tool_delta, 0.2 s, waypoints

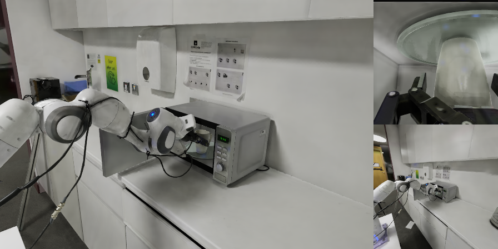R 84 465 1149, 61 56 56, -67 0 74, 87. Camera 571, 1 31 95, 100 -2 0

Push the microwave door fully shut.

R502500497500501500501
